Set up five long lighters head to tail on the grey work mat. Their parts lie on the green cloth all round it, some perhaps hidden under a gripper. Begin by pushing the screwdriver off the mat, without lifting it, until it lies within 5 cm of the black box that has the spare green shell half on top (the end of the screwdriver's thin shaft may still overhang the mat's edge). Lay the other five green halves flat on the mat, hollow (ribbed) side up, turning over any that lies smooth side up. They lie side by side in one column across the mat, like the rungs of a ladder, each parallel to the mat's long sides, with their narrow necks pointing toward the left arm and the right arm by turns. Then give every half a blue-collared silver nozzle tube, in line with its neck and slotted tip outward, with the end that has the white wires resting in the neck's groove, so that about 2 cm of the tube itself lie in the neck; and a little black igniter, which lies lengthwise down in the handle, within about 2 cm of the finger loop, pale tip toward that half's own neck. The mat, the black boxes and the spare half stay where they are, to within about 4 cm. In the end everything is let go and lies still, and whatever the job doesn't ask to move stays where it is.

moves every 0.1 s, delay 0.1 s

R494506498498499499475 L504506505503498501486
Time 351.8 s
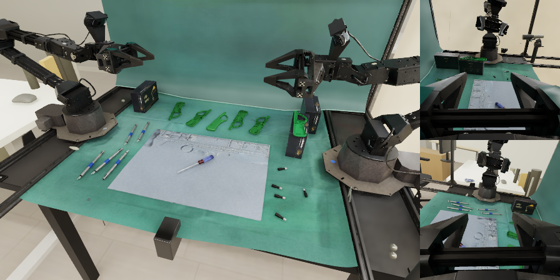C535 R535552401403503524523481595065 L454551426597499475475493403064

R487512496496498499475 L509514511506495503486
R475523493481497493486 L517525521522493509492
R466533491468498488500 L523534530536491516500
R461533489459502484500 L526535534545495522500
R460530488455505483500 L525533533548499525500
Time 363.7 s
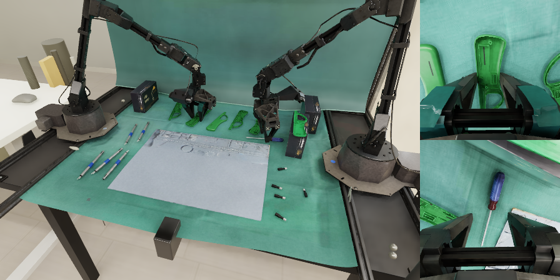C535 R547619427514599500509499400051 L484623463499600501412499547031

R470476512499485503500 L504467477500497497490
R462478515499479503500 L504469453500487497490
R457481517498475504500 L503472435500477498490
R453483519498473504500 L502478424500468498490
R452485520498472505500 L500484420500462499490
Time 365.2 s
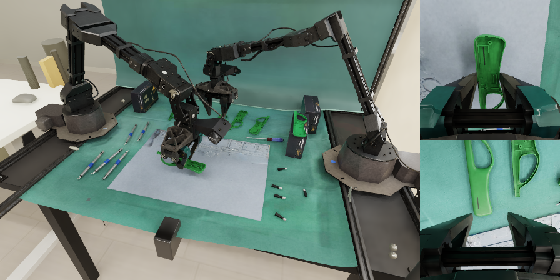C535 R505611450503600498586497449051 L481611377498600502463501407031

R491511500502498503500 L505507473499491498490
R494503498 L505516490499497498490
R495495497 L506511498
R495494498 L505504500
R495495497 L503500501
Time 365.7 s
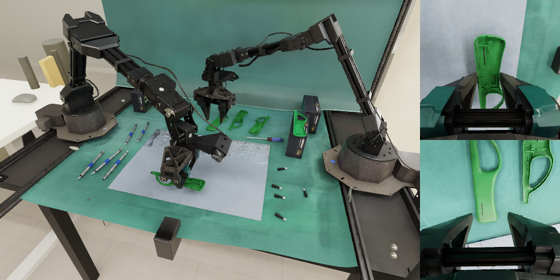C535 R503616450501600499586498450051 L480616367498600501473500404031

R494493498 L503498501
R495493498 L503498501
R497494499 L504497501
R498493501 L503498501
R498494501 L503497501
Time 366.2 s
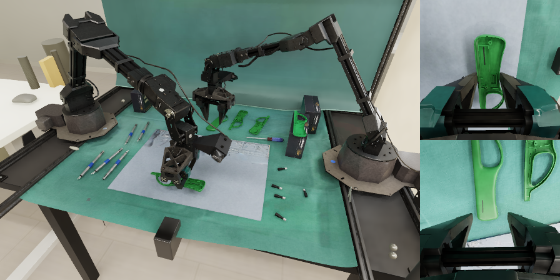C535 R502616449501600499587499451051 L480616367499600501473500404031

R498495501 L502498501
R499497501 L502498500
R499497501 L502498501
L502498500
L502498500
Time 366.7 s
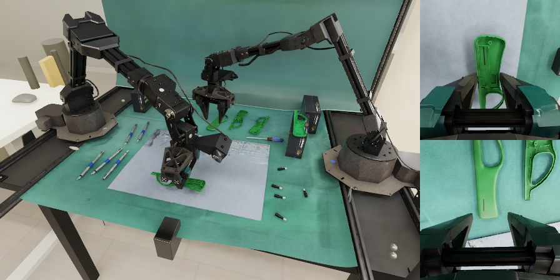C535 R502615450500600500587500451051 L481616367499600501473501404031

L501498500
L501498500
hold
hold
L501498499
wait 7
R498510501500501500500 L500507500
R498522503499502500500 L500516501
R498528502 L500520502
R501531501499502498500 L498524503
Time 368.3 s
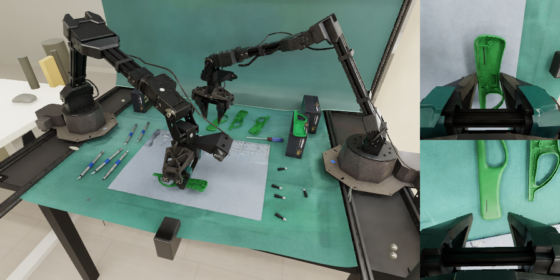C535 R501616450499600500587501451051 L482617367501600499473500404031

R502523500 L496520504502501502490
R503517499 L496516505502501503490
R504514499498501498500 L496512504502501503490
R504513499498501498500 L496511504502500503490
R504512498 L496510503
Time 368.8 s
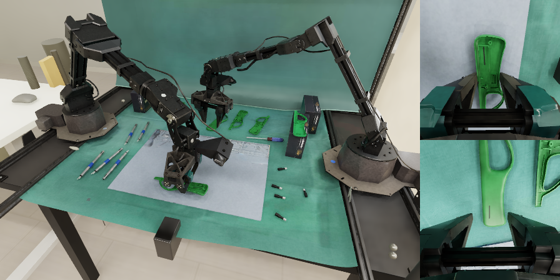C535 R500620451498600501587502450051 L482620367501600500473500404031

R504512498498501498500 L497509503
R504509499 L497508502
R503506499 L498506503
R503504499 L498504502
R503503500 L498502501
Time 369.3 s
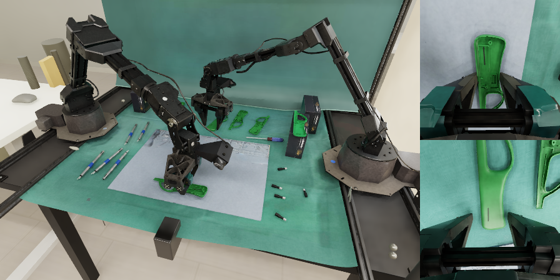C535 R501622450499600500587500450051 L482622367499600501473501404031

R503502501
hold
hold
hold
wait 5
R500500500500500500474 L500500500500500500514
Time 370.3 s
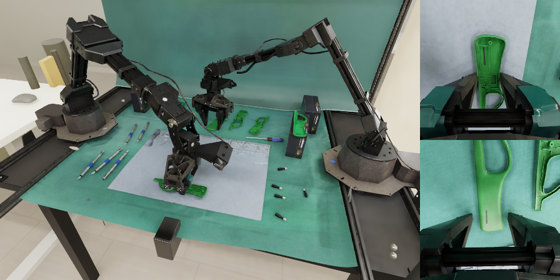C535 R501623450500600499586500450051 L481622368499600501473501404031

R499500500500500500474 L500500500500500500509
R499500500500500500485 L500499499500500500505
R499500499500500500491
R499500500500500500491
R500501499500500500491 L501499499
R498488501 L502489498499500498500
R498478501501500501490 L503479497
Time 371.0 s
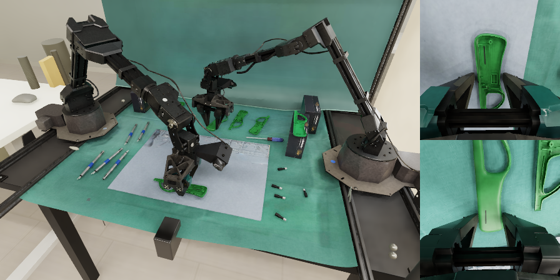C535 R501623450500600499586499450034 L481623368498600501473501404040

R497466497505493507490 L502468504496500495500
R495455493510485514490 L502459507494501492500
R497452483517472521490 L500452522487501482500
R498455475523463525490 L497450536483501474500
R497460470528459526490 L497451543480501466500
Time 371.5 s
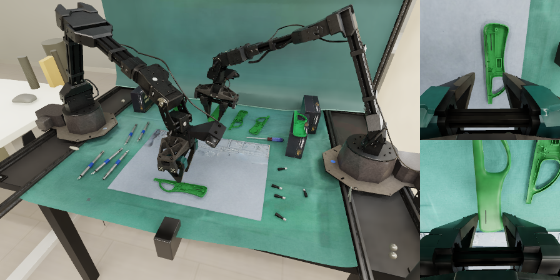C535 R502611447484598509594518471034 L480611373511599492471496404040

R498465470531460526490 L496457546480500462500
R499469470534462524490 L496462545483500460500
R498471470536464524490 L496466544485499460500
R497471469539466523490 L496467542488498460500
R497470468541468523490 L497467543489496460500
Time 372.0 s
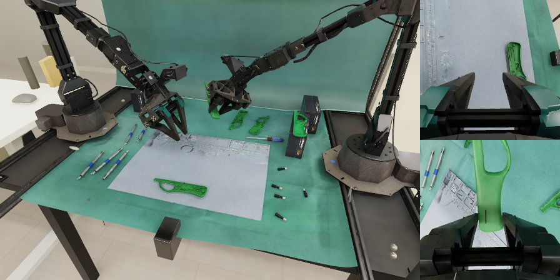C535 R502598436440574530578545544034 L479592392562571467465488407040

R495468466544470523490 L499467544492495461500
R494467465544473524490 L501467546493494461500
R492468466540478522490 L504468543496492466500
R490469468537482521490 L506471540498492471500
R488478474527487515490 L506479527499494481500
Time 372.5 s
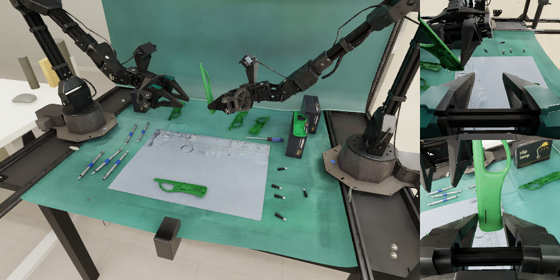C535 R499584422409527532537517592034 L480575412592521468468496405040

R489487481518492510490 L507488519500495488500
R494496490509496505490 L504499508501498495500
R496500493504498502490 L502505503
R499502497 L501507502
R499503497 L501508501
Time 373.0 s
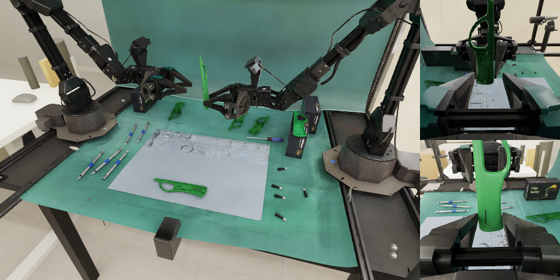C535 R496579417404509527527500596034 L482569418596505473473500404040

R499504497 L500508500
R499503498 L500508500
R499502497 L500506500
L500504500
hold
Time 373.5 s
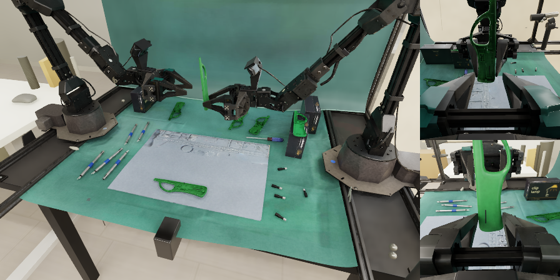C535 R496579416404509526527500596034 L482571418596506473473500404040

hold
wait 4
L510500498500500500505
L519500496499499499505
L524498495
L525495495499499496500
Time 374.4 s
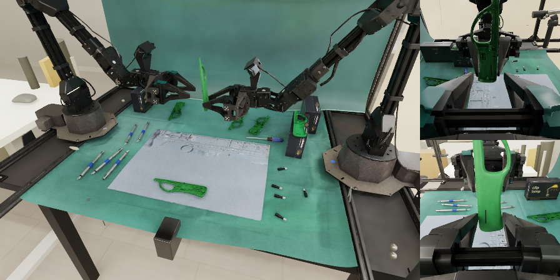C535 R495579416404510526526500596034 L485573418596508474474500404044

L522494494499500497500
L519493493499500497500
L516493494
L514494495
L509494495
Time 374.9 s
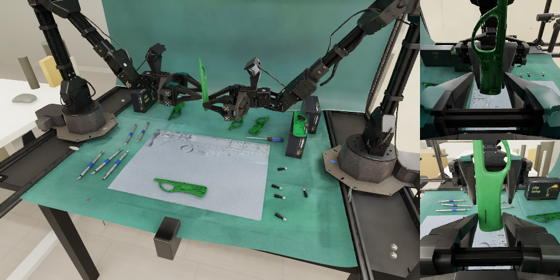C535 R495579416404510526526500596034 L493573417597506475475500403044

L505493495
L503493495
L503492496
L503492496
L502493496
L501495497
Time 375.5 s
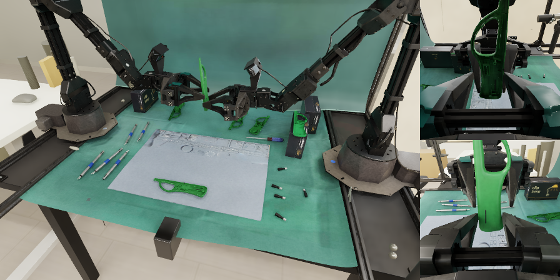C535 R495579416404510526526500596034 L495573417597506475475500403044

L500496497
L500497499
L500497499
L500497500
hold
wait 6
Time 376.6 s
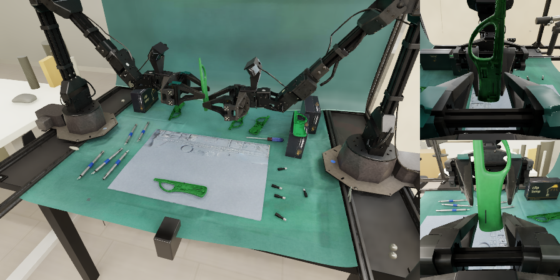C535 R495579416404510526526500596034 L495572416597504475475500403044

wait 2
L500500499500501500478
L500500500500500500478
L500500500500500500488
L500501501500500500491
L500501501500500500491
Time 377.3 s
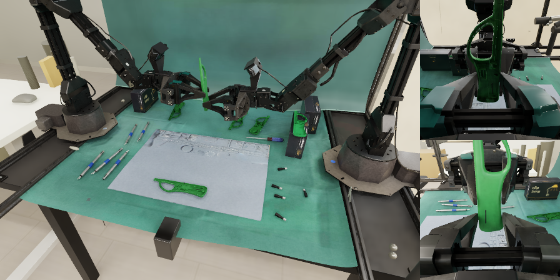C535 R495579416404509526526500596034 L495571415596504474474500403031

L500501501500500500492
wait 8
R501501500500500500516
R501501500500500500516
R500501500500500500511
L500503500
hold
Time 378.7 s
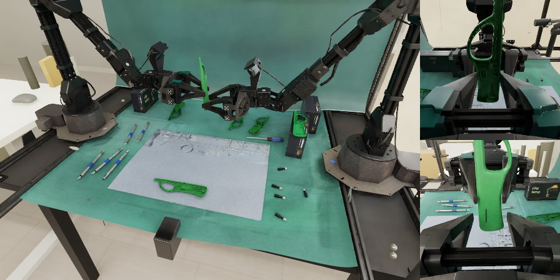C535 R495579416404509526526500596049 L495571416596503474474500403031

L500502500
L500502500
R505501499 L494501501
R510500497 L488501503
R517498496 L480501502500500502490
R521494495 L475500501500501503490
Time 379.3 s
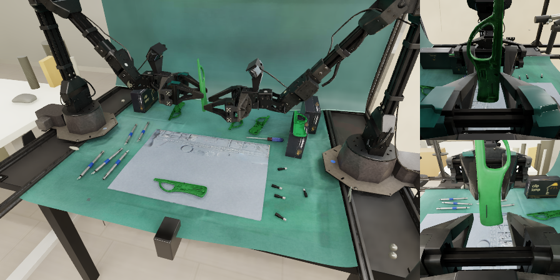C535 R498580415404510526526500596049 L493572416596505474474500403031

R529498501494503497500 L474509491501503513490
R535502507488506493500 L474517479502506523490
R539510519477513486500 L478525470503507532490
R540517528469519481500 L483525467504506535490
R538521532463524478500 L489522466506505536490
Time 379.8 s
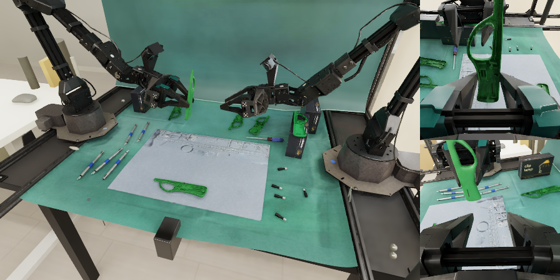C535 R511582417409526531536515592049 L483580411589535471471495405031

R535520533462527478500 L491520467507505538490
R529516533462529479500 L493522466509504540490
R525514531462531481500 L493523466510504541490
R524515532465533480500 L493525465512503542490
R523516532467535480500 L493526465513502544490
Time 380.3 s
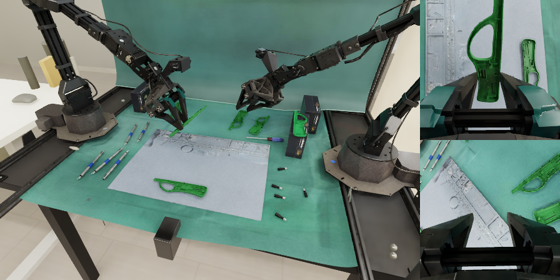C535 R526593430441573534578541547049 L480592398549584476471490405031

R523517532469536479500 L493528464516502543490
R523518532471537479500 L493529463517501541490
R524520533474537480500 L492527467516501533490
R524521534476538480500 L493523471514502526490
R522520529481531483500 L494524482508502514490
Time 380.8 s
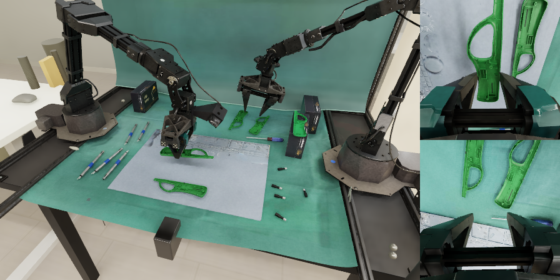C535 R537603442484598513596519478049 L477608385491600500475498403031

R518516524486525487500 L495526491503501505490
R512518514493514493500 L497514495
R507522505497506497500 L498504497
R502513502 L497498497
R503506500 L497497497
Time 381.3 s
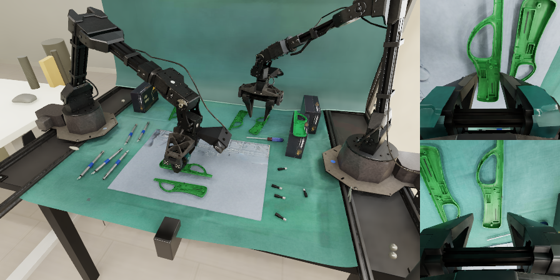C535 R543613449500600500588500452049 L476616382483598505474501403031

R503500499 L497496497
R502500499 L497496498
R502499500 L497496498
R503499500 L497497498
R502499500 L499495498
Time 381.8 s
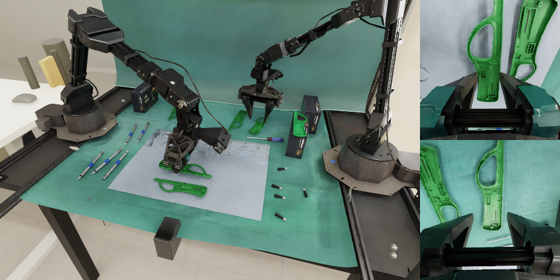C535 R544614449500600500588500452049 L476617382482598505474501403031

R502499500 L500496498
R502499500 L500496499
L501496499
L501497500
L501498500
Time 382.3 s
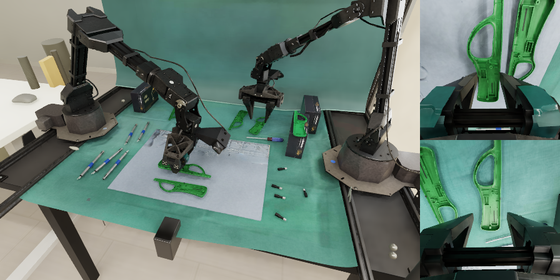C535 R544614449500600499587499451049 L475616382482598505474501403031

hold
hold
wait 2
R500509501 L500508500500500499490
R501520502501498501500 L499517501500501498490
R502525502 L499519500
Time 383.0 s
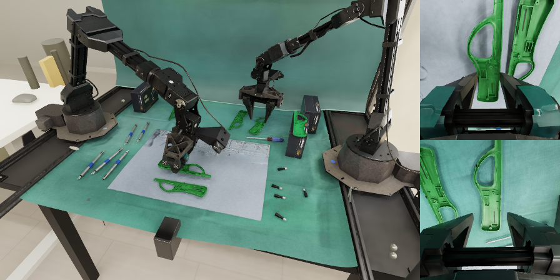C535 R544615449500600500587500451049 L475617382483599505474500403031

R502526500 L499519501
R501517499 L499515501
R501509499 L499512502
R501506499 L498511501
R501505499 L498511502
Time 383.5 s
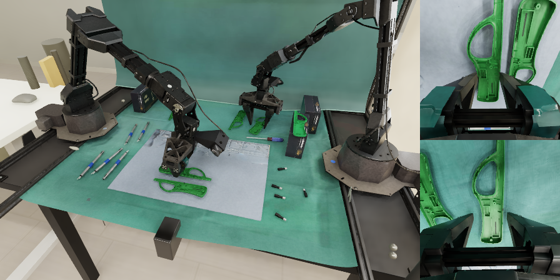C535 R544621449499600501587502451049 L476619381486599504474500403031

R502506498 L498511502
R501503499 L498507502
R500502499 L499504501
L500502501
hold
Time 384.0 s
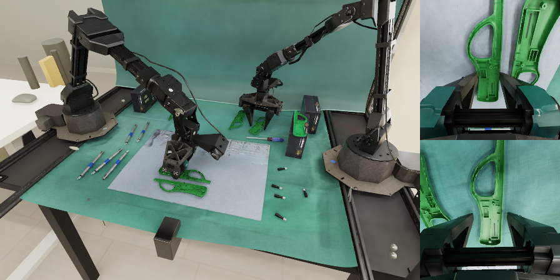C535 R545622449499600500588501452049 L475622382485599505474501404031

hold
hold
hold
R500500500500500500473 L500500500500500500514
R500500500500500500473 L500500500500500500511
R500500500500500500485 L500500500500500500507
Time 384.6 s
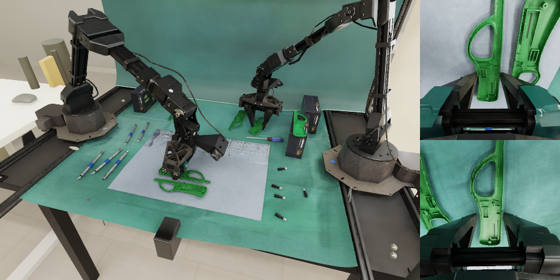C535 R545622449499600500588501452034 L475622382485599505473501404038

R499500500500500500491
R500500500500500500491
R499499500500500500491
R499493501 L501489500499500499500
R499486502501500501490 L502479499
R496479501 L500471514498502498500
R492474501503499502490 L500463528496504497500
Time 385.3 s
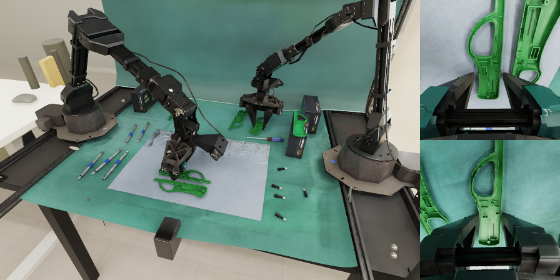C535 R545621448500600499588499452031 L474621383484599506472501404041

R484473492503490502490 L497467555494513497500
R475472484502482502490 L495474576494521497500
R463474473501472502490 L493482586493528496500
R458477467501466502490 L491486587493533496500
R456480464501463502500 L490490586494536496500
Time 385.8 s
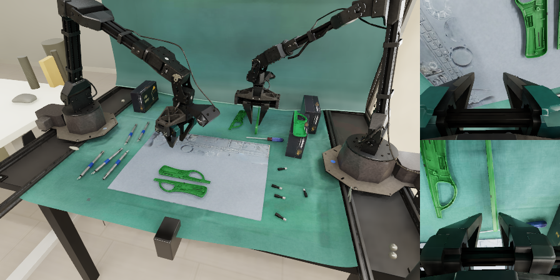C535 R538614441501600498597499475022 L472610409488599501440494420041

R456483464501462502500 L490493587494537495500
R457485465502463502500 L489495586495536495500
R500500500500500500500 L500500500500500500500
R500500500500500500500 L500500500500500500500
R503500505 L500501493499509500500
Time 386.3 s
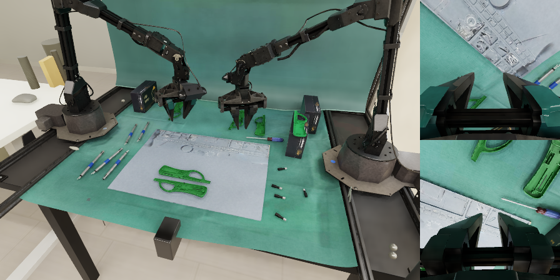C535 R526610430501600499599499515021 L470608435492600499414493450041

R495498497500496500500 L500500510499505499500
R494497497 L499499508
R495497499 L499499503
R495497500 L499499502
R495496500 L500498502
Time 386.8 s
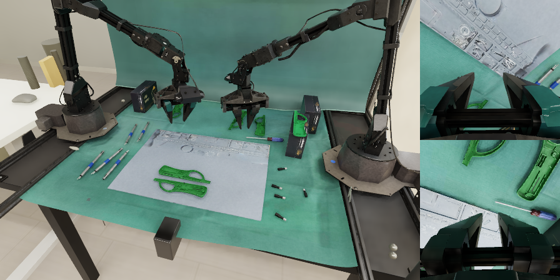C535 R527611430502600498599498516021 L470609435492600499411493456041

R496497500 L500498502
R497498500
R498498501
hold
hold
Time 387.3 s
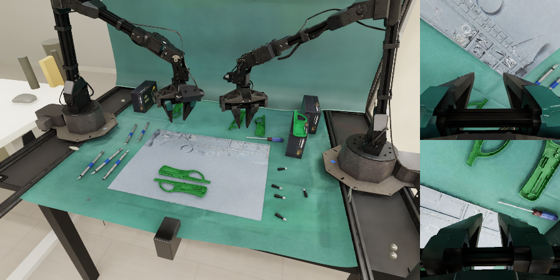C535 R526610430502600498599499517021 L470608435492600499411493455041

hold
hold
R507497507500503501529 L498500508500500500508
R513495514500506501529 L497499519500499500508
R531491531501516501517 L495498541499506499505
R546488545501525501500 L492496559498513497500
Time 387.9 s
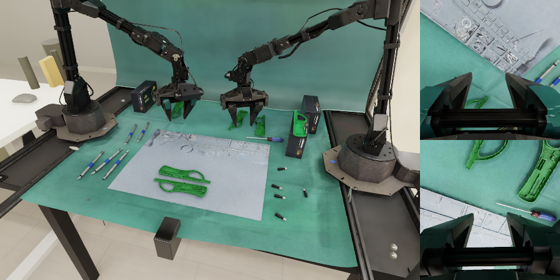C535 R528609433501600499599500513048 L469608439492600499410493457049

R548495545501526500500 L489496574499522496500
R542504537500523500500 L488497580499528495500
R526516516500512500500 L489501579500529496500
R515524501500505500500 L488504577501527497500
R508520495 L491508562502519498500
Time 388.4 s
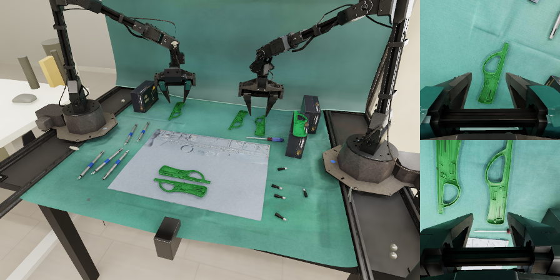C535 R543609448499600501599501485049 L465606472498600498400498497049

R506513496 L496511550501511498500
R505507496 L498519527501505499500
R505506496 L497527511
R505506496 L498521501
R504506496 L497514499
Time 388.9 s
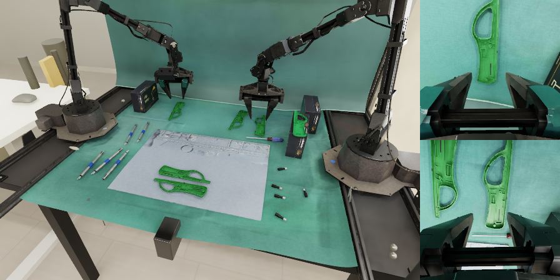C535 R543612448498600501599502485049 L463612488502600500401502511049

R504504497 L498508498
R503503498 L498506499
L498506499
L498506498
L498505499
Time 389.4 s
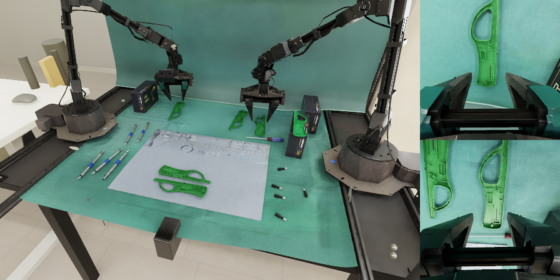C535 R544613447499600500599501484049 L462614488501600500401501511049

L499503499
hold
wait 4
R502501502500501500500
R504503502499502500500
R505512503499503499500
